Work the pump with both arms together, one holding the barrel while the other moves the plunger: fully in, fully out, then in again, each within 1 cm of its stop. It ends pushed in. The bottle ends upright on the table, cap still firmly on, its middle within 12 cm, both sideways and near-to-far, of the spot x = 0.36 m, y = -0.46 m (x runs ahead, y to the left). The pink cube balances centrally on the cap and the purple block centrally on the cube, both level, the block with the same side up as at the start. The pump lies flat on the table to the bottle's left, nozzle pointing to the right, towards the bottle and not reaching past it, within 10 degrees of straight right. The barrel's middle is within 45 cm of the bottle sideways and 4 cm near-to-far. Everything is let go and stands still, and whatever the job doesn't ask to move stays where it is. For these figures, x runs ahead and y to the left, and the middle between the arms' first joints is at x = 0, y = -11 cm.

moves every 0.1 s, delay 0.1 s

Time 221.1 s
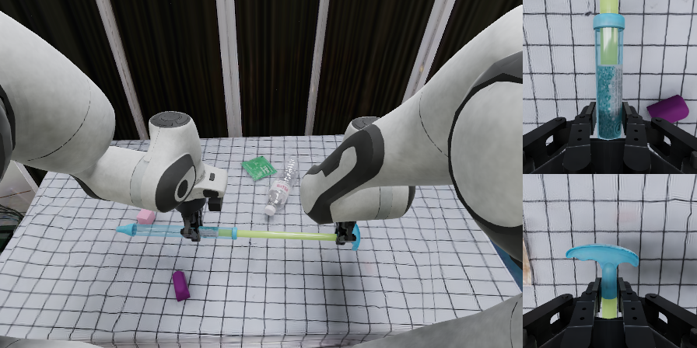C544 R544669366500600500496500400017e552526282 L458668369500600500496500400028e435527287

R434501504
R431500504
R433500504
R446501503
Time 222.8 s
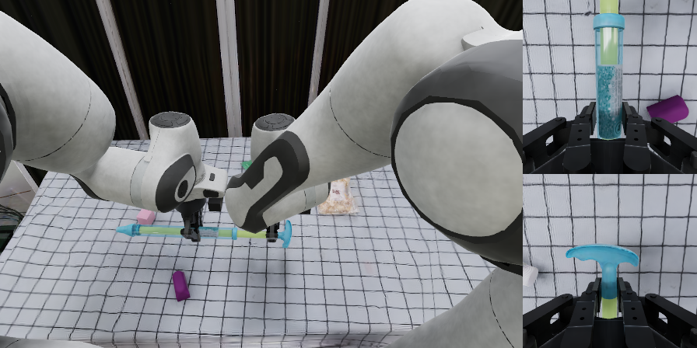C544 R508669367500600500496500400017e545528290 L459669369500600500496500400028e435527287

R560501495
R559501496
R558501496
R558500496
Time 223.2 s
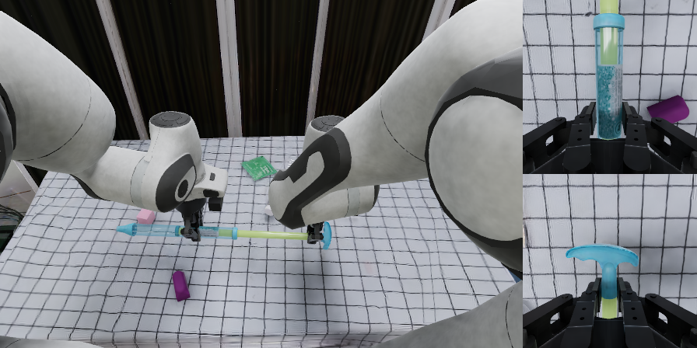C544 R532669366500600500496500400017e550527285 L459668369500600500496500400028e435527287

R558500496
R558500496
R545500497
R532499498
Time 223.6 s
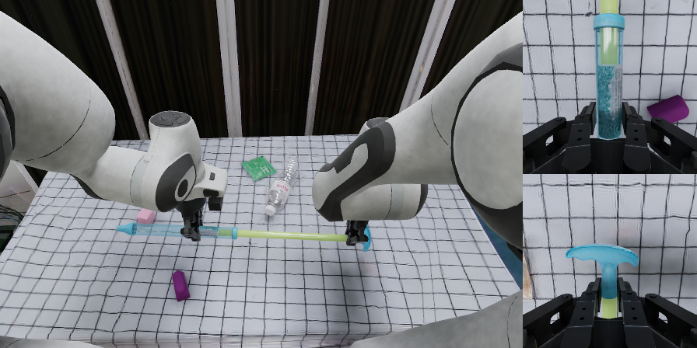C544 R555670365500600499496499400017e553526283 L459668369500600500496500400028e435527287

R517499499
R511499500
R506499500
R503499500
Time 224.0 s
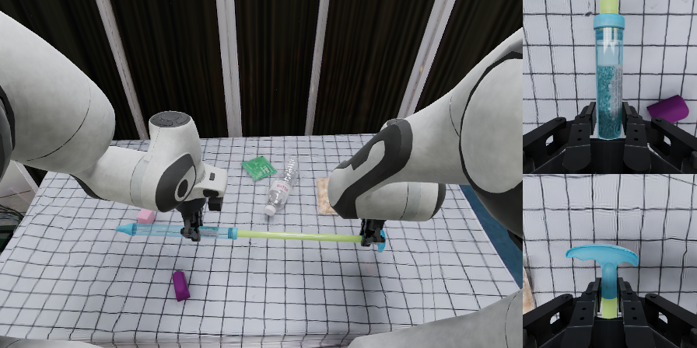C544 R562670365500600499496499400017e555526283 L459668369500600500496500400028e435527287

R503499500
R503499500
R503499500
R502499500
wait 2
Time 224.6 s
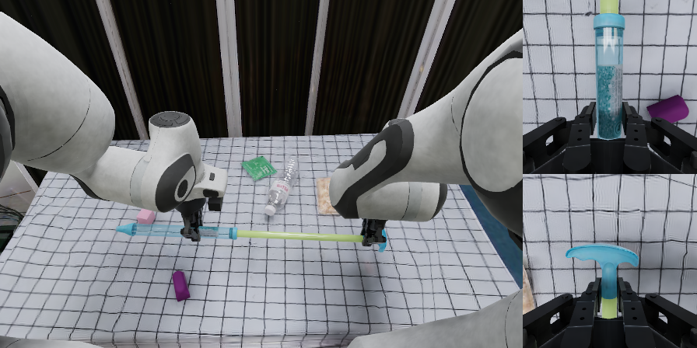C544 R562670365500600500496500400017e555526282 L458668369500600500496500400028e435527287

hold
R486500501
R472499502
R450499503
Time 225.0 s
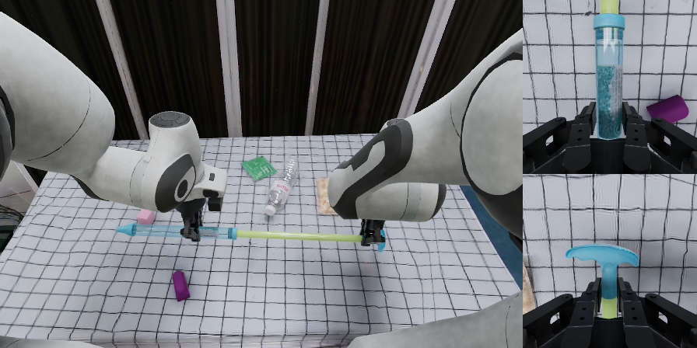C544 R560670365500600500496500400017e554526282 L458668369500600500496500400028e435527287

R442499503
R440500503
R441500504
R442501504
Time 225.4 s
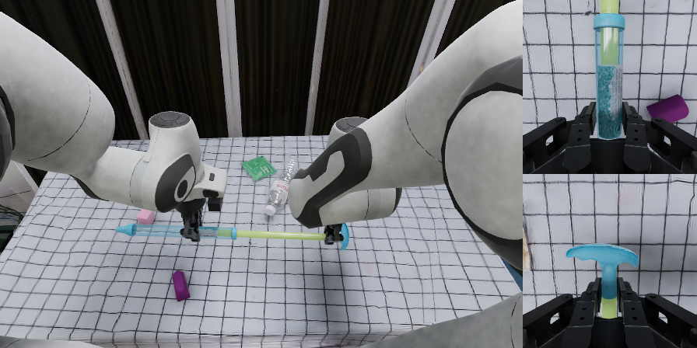C544 R537669366500600501496501400017e550526283 L458669369500600500496500400028e435527287

R441501504
R442501503
R442501503
R455501502
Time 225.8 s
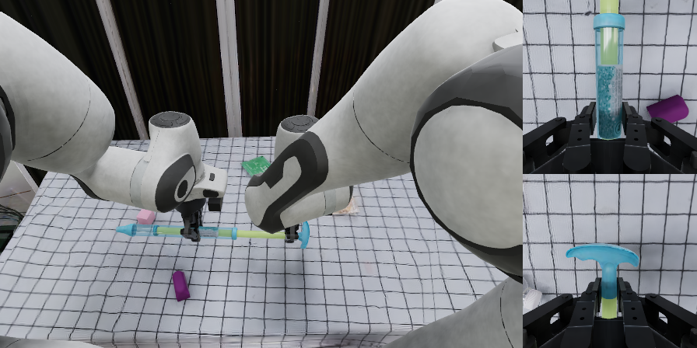C544 R513669367500600501496501400017e546527287 L458669369500600500496500400028e435527287

R467501502
R483501501
R488501500
R494502499
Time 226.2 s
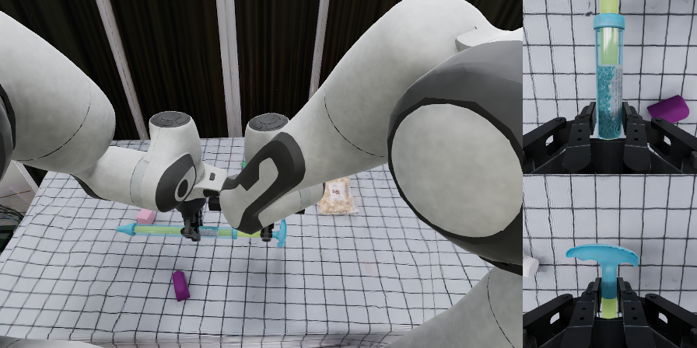C544 R502668368500600501496501400017e544528291 L459668369500600500496500400028e435527287

R496502499
R497502499
R497501499
R497501499
R498501499
hold
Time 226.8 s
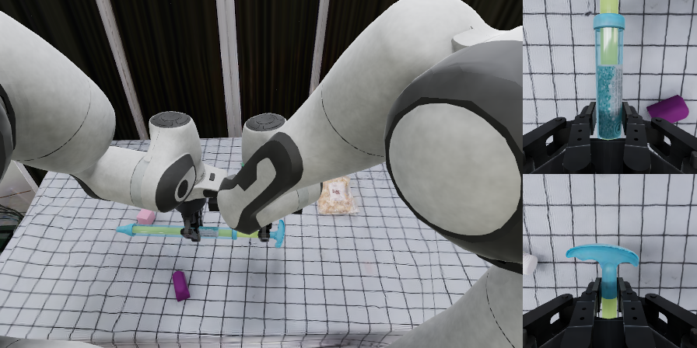C544 R500669368500600500496500400017e543528292 L458669369500600500496500400028e435527287

hold
hold
R499501500500500500531
R499501500500500500531
R500500500500500500537
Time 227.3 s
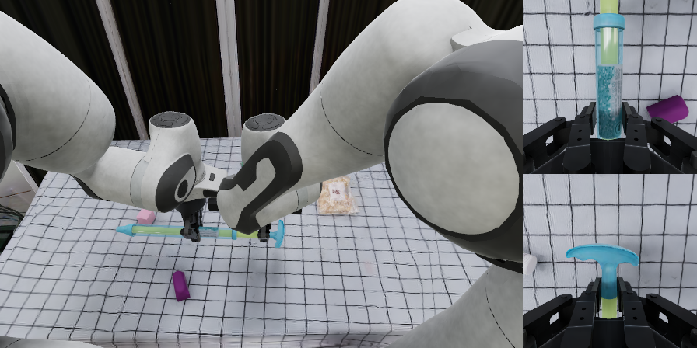C544 R500669367500600500496500400022e543528292 L459668369500600500496500400028e435527287

R500498502500500500529
R501478502500500500520
R501459500500500500512
R503466510500495499509 L491500500500494500490
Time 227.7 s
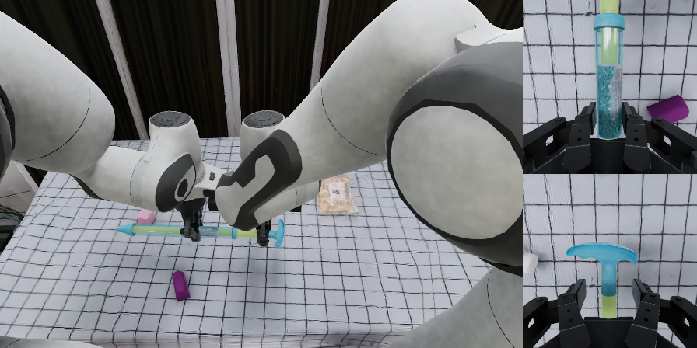C544 R500664368500600500496500400053e544528291 L458668369500600500496500400028e434527287

R504490518500489498506 L481500500500489500490
R505511531499480496515 L477500501500479500490
R507507537500473494509 L481500501500470500490
R506500536502472494516 L485500500501468500490
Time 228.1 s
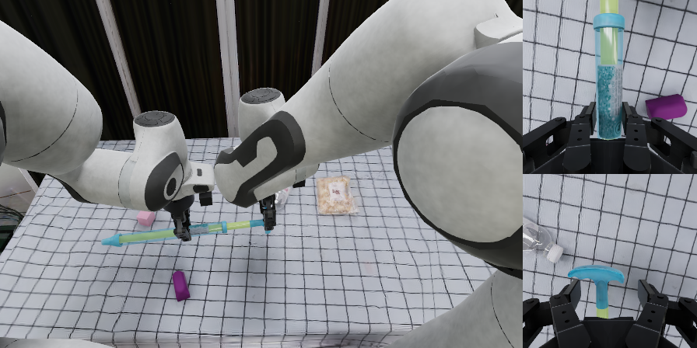C544 R502660377505600501520500402067e544528291 L451668369500600499521499402028e433527286

R506502533502473494509 L483500500501468501490
R507510533503473494513 L481500500500467501490
R507512535504472495506 L482500501500467500490
R506516532504472496500 L482499501500468500490
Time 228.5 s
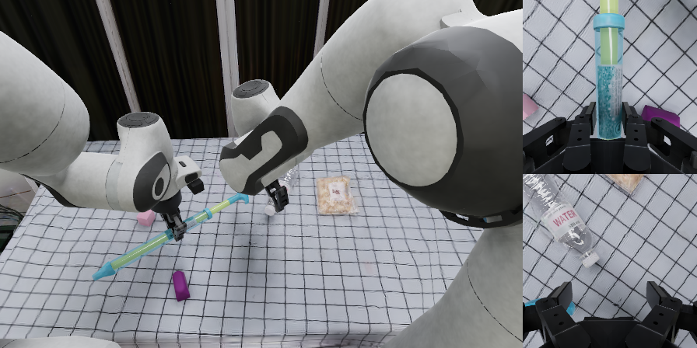C544 R504662391512599508559500419083e543531301 L444669369500600500566500425028e432527285

R506518530504472496500 L483500500500468500490
R504520524505475497500 L483500500500468501490
R503520518505479498500 L483500500500468501490
R502514511503486498500 L484500500500472501490
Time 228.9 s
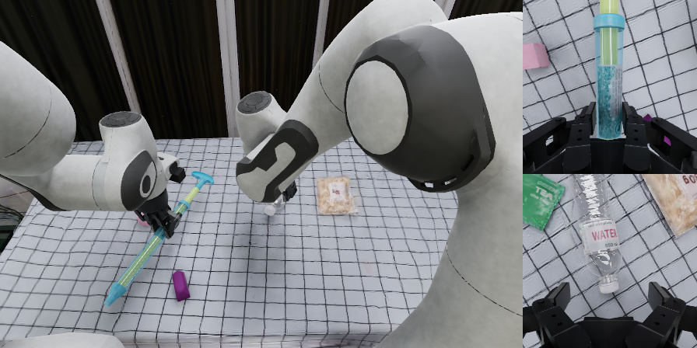C544 R506669402512597520586500449085e543536311 L436669370500600500594499467028e431527285

R501510507502491499500 L486500500500476501490
R499503505501495500500 L491500500500483500490
L494499500500489500490
L497499500500495500490
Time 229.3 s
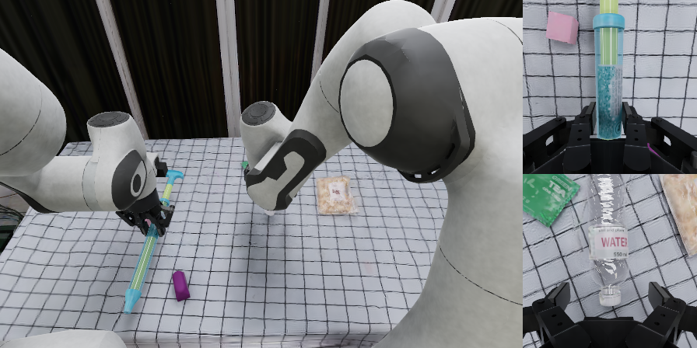C544 R507673404511597523591500459085e543537314 L432669370500600500600500498028e431527285

hold
hold
hold
R503505506
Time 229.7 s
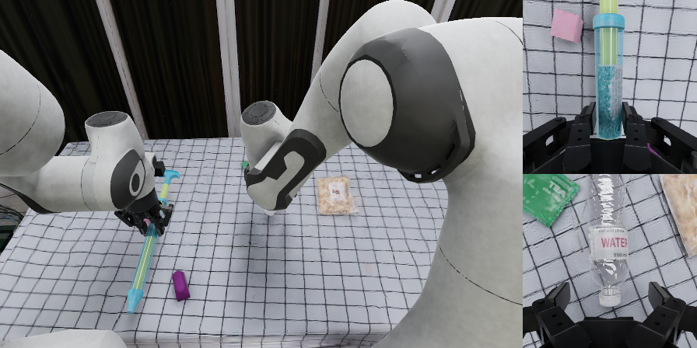C544 R507673405511597523591500459085e543538315 L431669370500600500600500501028e431527285

R506509512
R509516521500499500495
R510519526501499500495
R509519523501499500494
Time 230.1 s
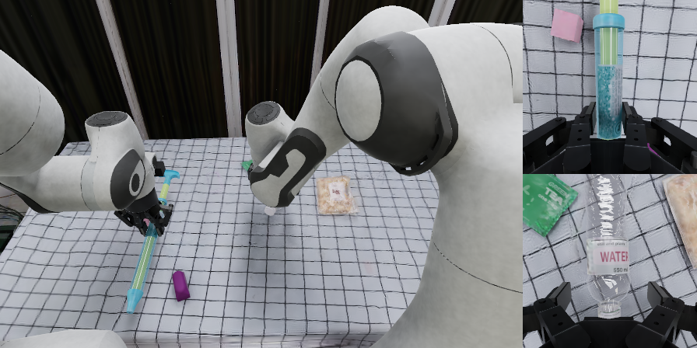C544 R509677410510597523592500460082e543541319 L431668370500600500600500500028e431527285

R508517519
R505514512
R503513510
R502510506500500500460
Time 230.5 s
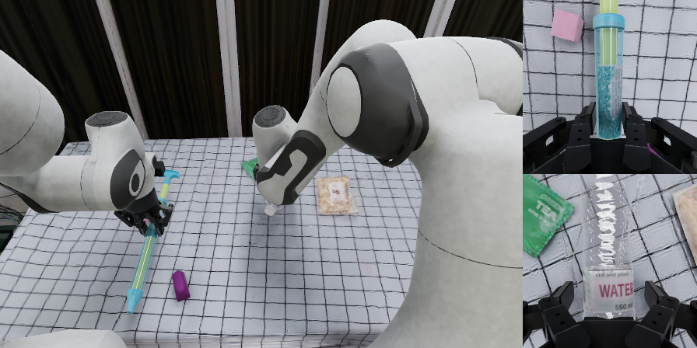C544 R512684417510597524592500460077e543546327 L431668370500600499600500501028e431527285

R501507504500500500460
R501501502500500499460
R500499501500500499460
R500499501500500499460
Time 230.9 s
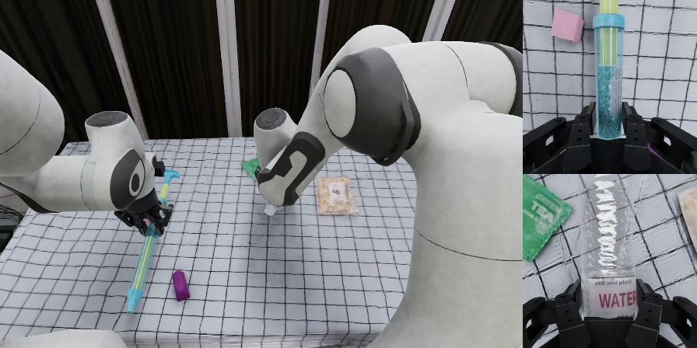C544 R512686418510597523592500460052e543548329 L431668369500600499600500501028e431527285

R501500500500500500460
R501500500500500500460
R501500500500500500460
R502485499500500500460
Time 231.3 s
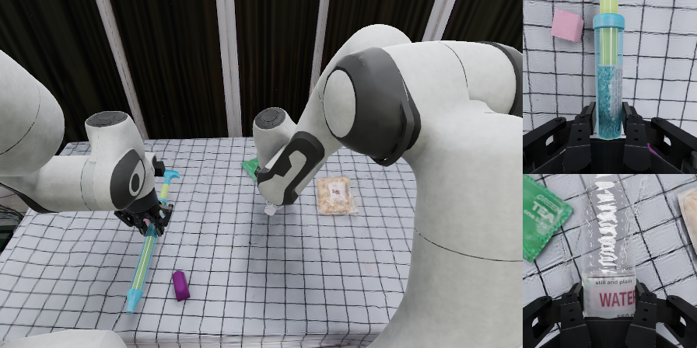C544 R512685418510597523592500460046e544547328 L431668369500600499600500501028e431527285

R503469499
R506455494491504504490
R508453489482507509490
R512460486477507513490
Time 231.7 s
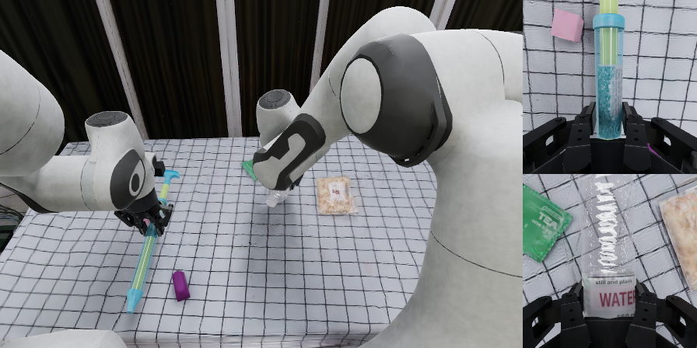C544 R514674416508599514590499456046e547543323 L431668369500600499600500501028e431527285

R514462489479507513490
R515465483480507513490 L510500500500491500490
R514464482480508513490 L520500500500483500490
R519468479481508514490 L534500500500476500490
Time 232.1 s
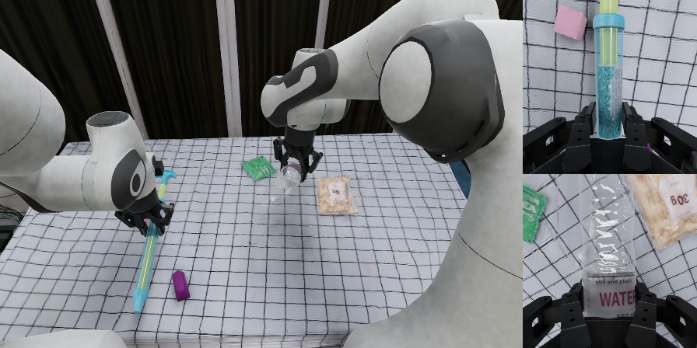C544 R521659410489598483584500445046e555540319 L433668369500600499599500510028e431527285

R522473478481507515490 L539500500500470500490
R525482476482507515490 L540501500500469500490
R526488474482507516490 L539501501500469500490
R527493474482508517490 L539501501500469500490
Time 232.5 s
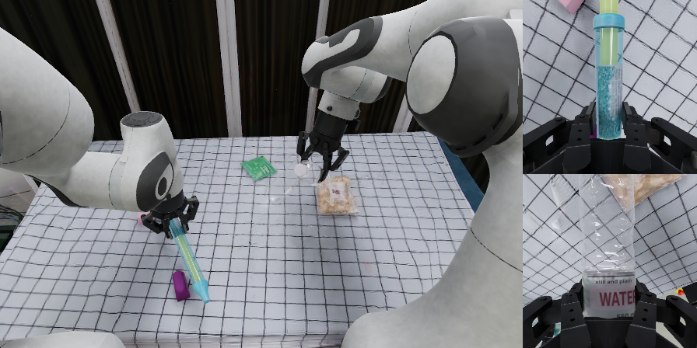C544 R532650399466585459577500436046e563541319 L448668369500600500585500553028e434527285

R528494475483508517490 L539501501500469500490
R528495475484508517490 L540501500500469500490
R526494475484508518490 L539501501500469500490
R527494474484507519490 L539501501499469500490
